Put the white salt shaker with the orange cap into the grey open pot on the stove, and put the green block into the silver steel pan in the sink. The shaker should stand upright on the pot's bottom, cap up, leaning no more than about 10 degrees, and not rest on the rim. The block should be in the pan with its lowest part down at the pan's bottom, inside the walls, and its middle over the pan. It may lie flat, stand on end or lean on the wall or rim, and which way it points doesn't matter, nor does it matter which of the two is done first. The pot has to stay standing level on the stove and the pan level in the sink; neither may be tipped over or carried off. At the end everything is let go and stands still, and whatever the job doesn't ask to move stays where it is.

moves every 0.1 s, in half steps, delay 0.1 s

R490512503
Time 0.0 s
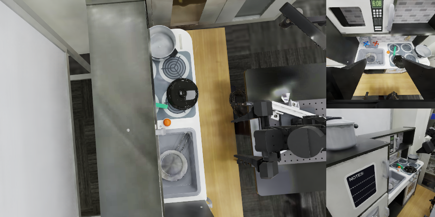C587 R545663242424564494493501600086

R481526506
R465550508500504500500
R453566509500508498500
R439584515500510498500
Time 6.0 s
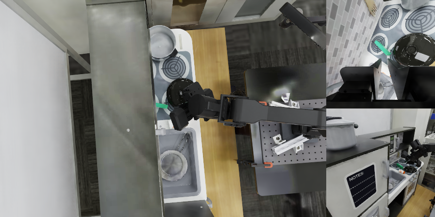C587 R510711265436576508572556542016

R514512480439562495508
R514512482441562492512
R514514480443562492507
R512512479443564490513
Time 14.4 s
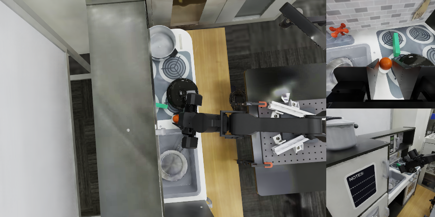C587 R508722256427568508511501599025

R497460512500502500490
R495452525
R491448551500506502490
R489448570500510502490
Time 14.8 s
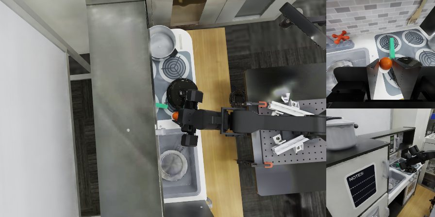C587 R507715259428568509513501599025

R486450592500514502490
R485454602500514502490
R484464612500518502490
R484468614500518502490
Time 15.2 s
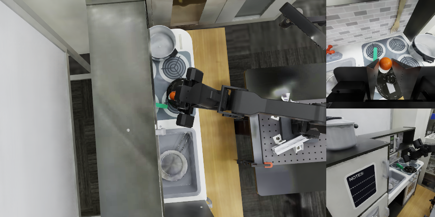C587 R505706278428568516522501597025

R484478616500520502490
R485480618500520502490
R486488616502518500490
R486494614502514500490
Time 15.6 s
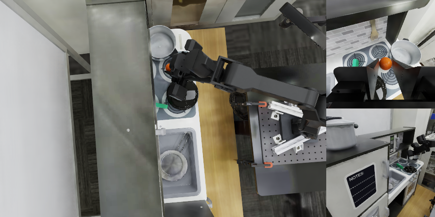C587 R501703302430567526536501593025

R488498598500512502490
R489502584500510502490
R492502555
R496504539
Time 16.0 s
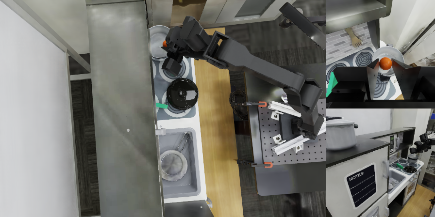C587 R499703321433567532543501590025

R498500516
R498500504
R498496498
hold
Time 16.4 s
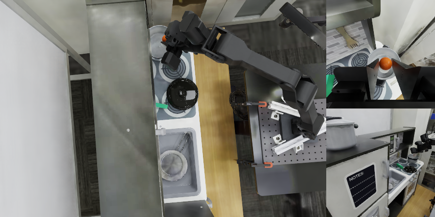C587 R499704324433567532543501590025

hold
hold
hold
R494512503
R488520505
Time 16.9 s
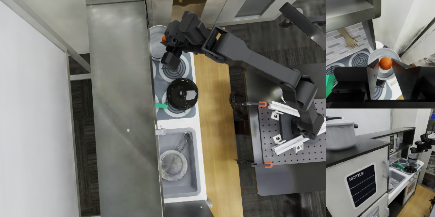C587 R499704324433567532543501590025

R479540510500502496490
R471548513
R469550513498502498490
R473548511
